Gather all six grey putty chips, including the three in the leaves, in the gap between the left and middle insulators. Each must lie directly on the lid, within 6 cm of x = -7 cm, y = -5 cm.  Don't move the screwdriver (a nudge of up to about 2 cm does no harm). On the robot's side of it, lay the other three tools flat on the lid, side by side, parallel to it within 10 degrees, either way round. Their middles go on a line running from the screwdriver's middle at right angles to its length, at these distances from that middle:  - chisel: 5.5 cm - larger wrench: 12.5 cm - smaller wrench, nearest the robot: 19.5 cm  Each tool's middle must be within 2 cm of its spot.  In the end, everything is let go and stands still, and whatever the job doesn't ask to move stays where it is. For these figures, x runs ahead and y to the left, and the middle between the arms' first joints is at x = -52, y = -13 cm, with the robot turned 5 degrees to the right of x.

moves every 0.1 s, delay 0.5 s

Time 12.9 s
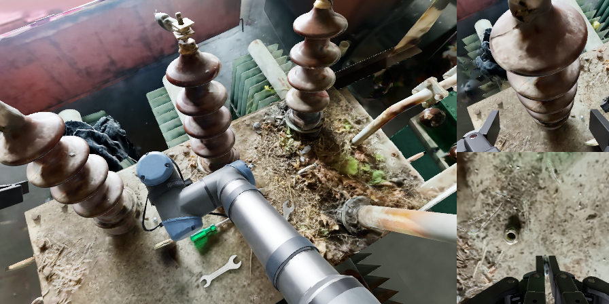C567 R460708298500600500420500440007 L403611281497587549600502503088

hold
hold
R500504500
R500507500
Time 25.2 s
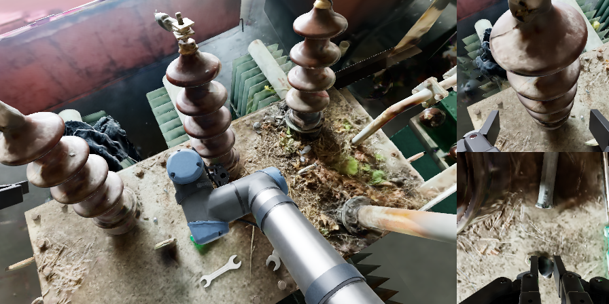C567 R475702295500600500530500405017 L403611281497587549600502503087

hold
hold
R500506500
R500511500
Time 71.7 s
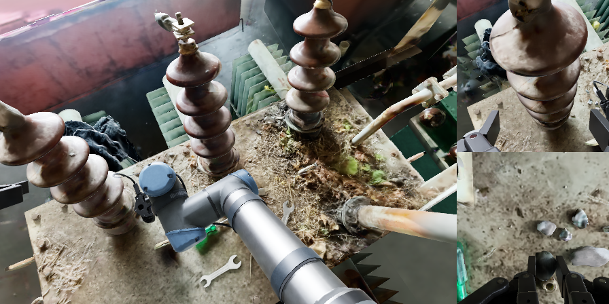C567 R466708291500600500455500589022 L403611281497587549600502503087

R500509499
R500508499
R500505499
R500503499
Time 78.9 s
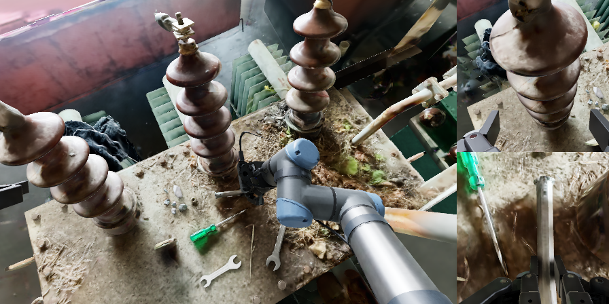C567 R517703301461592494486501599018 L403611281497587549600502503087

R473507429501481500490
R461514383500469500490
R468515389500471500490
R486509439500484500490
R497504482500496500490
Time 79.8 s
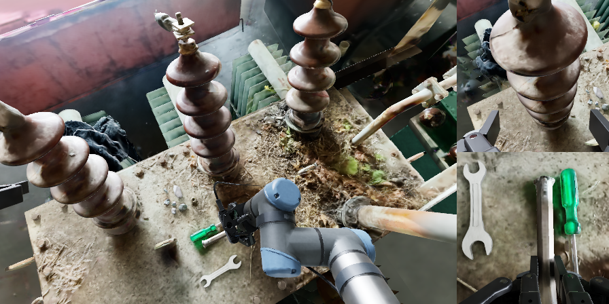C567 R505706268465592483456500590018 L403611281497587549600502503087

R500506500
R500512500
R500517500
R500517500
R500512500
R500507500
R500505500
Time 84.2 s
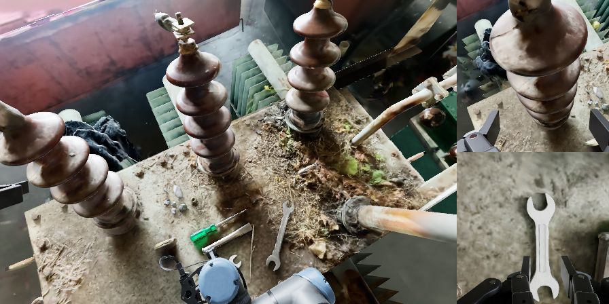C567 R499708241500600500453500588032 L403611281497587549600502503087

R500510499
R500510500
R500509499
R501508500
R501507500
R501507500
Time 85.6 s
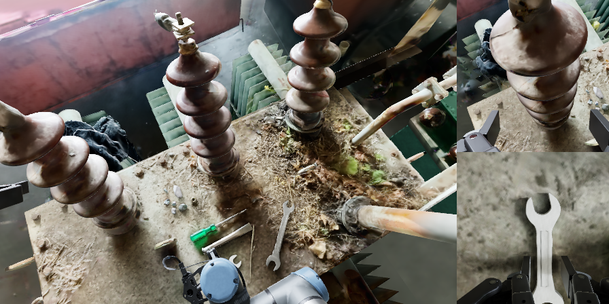C567 R499716241500600500453500588025 L403611281497587549600502503087

R500488500
R499489500
R499489501
R500487501
R500482501
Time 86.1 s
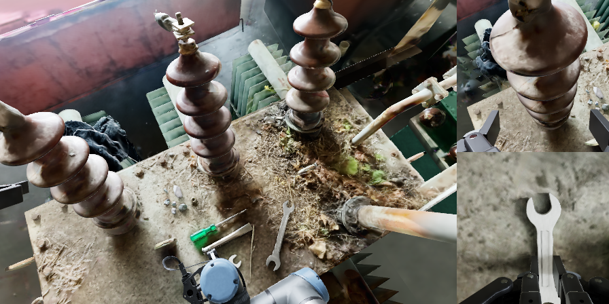C567 R499715241500600500453500588017 L403611281497587549600502503087

R499488501
R499495501
hold
hold
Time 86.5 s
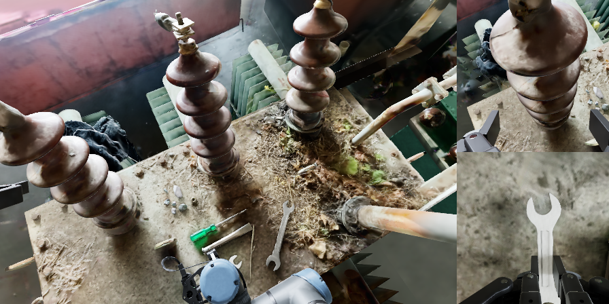C567 R499712241500600500453500588017 L403611281497587549600502503087

hold
hold
hold
hold
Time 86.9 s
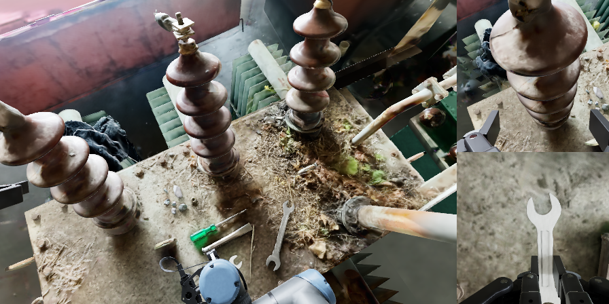C567 R499708241500600500453500588017 L403611281497587549600502503087

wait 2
R508499498
R527498493500502500490
R548500483500505499490
R557506475500506499490
R550511473500506500490
R533512479499504500490
R515507489
R504503495
R501501498
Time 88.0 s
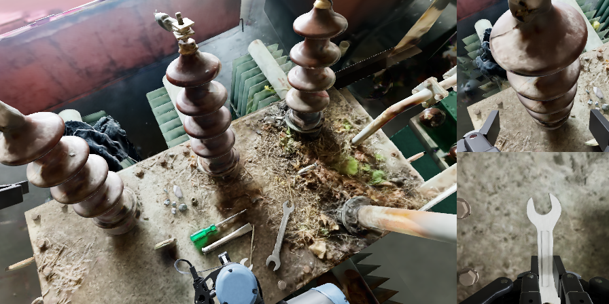C567 R510708238500600500456500590017 L403611281497587549600502503087

R500501498
R500502498
R500502498
hold
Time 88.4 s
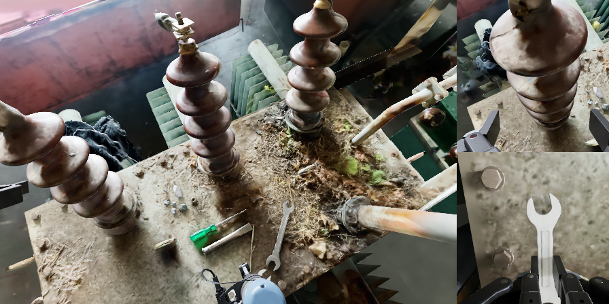C567 R520711232500600500461500592017 L403611281497587549600502503087

hold
hold
R500503500
R500506500
R500508500
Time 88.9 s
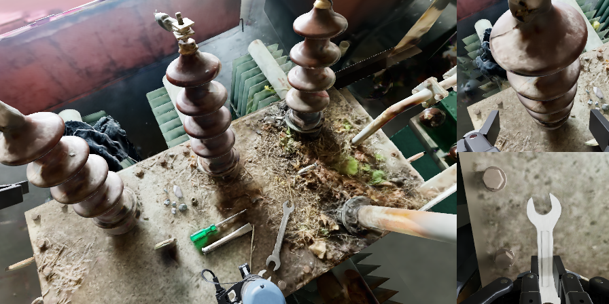C567 R521711231500600500460500592017 L403611281497587549600502503087

R500507500
R500506500
R500506500
R500504500
R500503500
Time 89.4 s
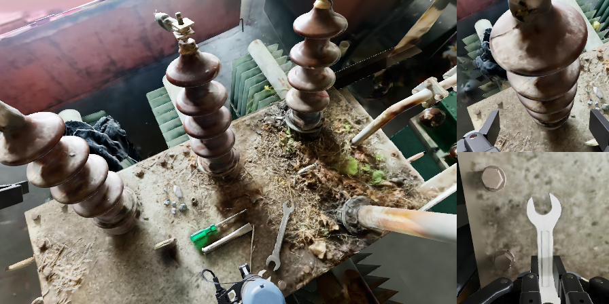C567 R521712231500600500460500592017 L403611281497587549600502503087

R500501500500500500514
R500500500500500500511
R500500500500500500511
R500500500500500500506
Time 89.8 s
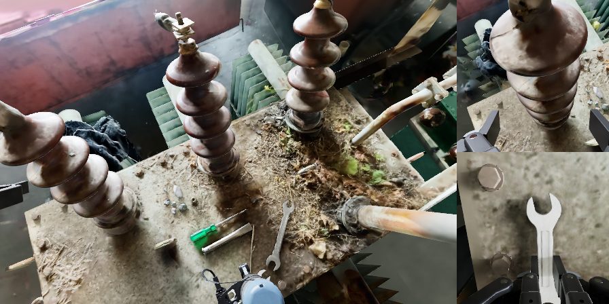C567 R521714231500600500460500592017 L403611281497587549600502503087

R500494500
R500488500
R500483501500500500508
R500483501500500500508
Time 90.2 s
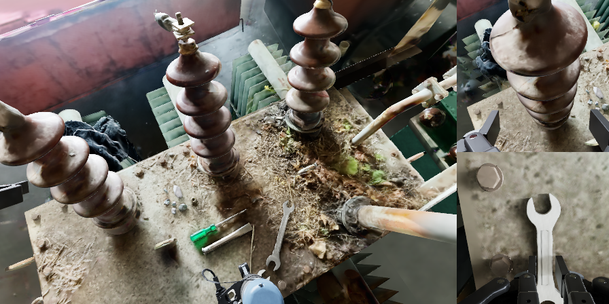C567 R521715231500600500460500592025 L403611281497587549600502503087

R500483501501500500508
R500488500
R500494500
hold
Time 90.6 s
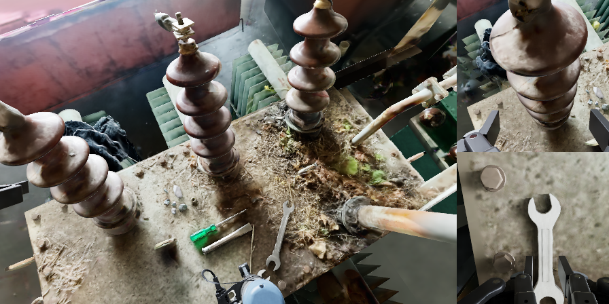C567 R521713231500600499460501592027 L403611281497587549600502503087

hold
hold
R501500502500499500500
R502499505500497500500
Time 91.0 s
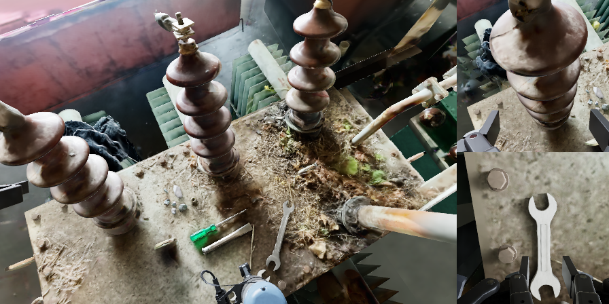C567 R521708231500600500460500592035 L403611281497587549600502503087

R504499511500494500500
R506498517500490500500
R509498522500487500500
R511498526500485500500
R514498529500484500500
R516499531500482500500
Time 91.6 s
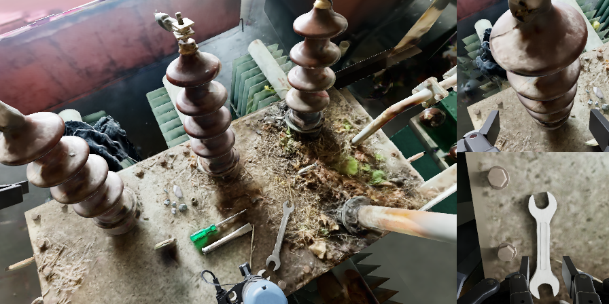C567 R521707232500600500458500591035 L403611281497587549600502503087

R519499532500481500500
R522500532500480500500
R524500532500480500500
R525501531500480500500
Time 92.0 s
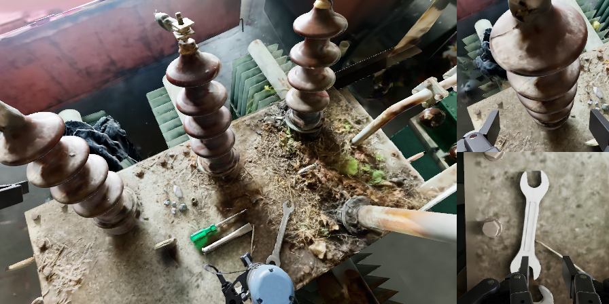C567 R524707240500600500444500583035 L403611281497587549600502503087

R525502529500481500500
R526503527500482500500
R525503523500484500500
R523502520500486500500
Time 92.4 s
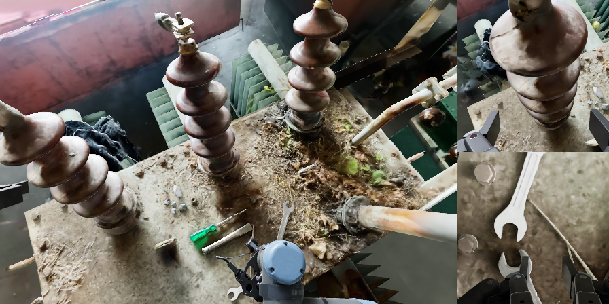C567 R531706251500600500426500567035 L403611281497587549600502503087

R519502516500488500500
R515502512500491500500
R509502508500495500500
R504501504
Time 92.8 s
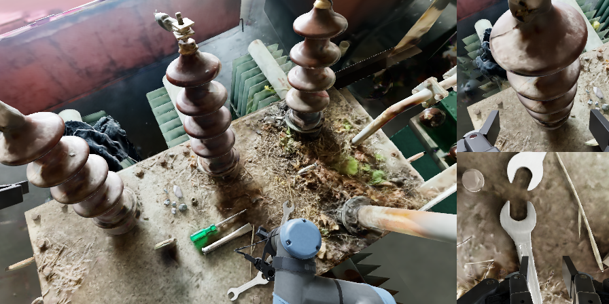C567 R541707261500600500412500548035 L403611281497587549600502503087

R501500502
hold
hold
hold
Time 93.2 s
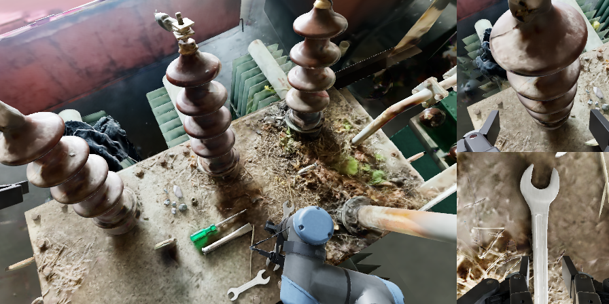C567 R547708266500600499406500535035 L403611281497587549600502503087

R501505499
R501511498
R501511497
R500511498
R500511499
R500510499
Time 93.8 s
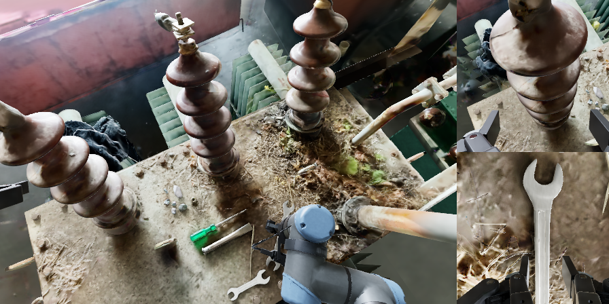C567 R548708267500600499406500535035 L403611281497587549600502503087

R500508499
R500508499
R499508499
R499506499
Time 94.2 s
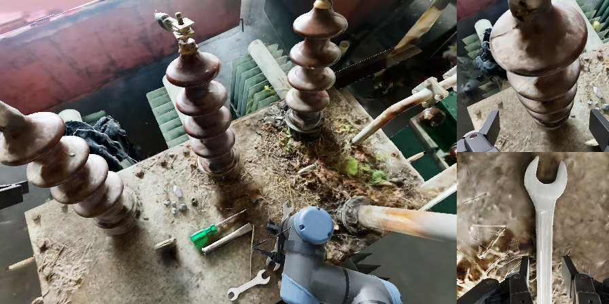C567 R548712267500600500406500535035 L403611281497587549600502503087

R499502499500500500464
R500501498500500500464
R500500498500500500464
R500501498500500500478
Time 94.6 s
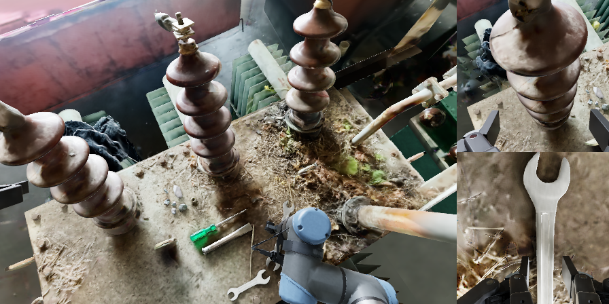C567 R548715267500600500406500535035 L403611281497587549600502503087

R499501499500500500482
R499501499500500500482
R500500500500500500482
R500500500
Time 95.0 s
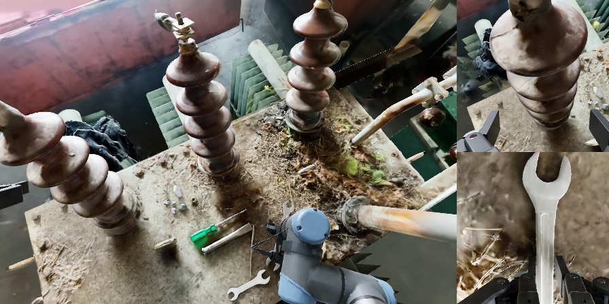C567 R548715267500600500406500535019 L403611281497587549600502503087

R500498499
hold
hold
R500494500
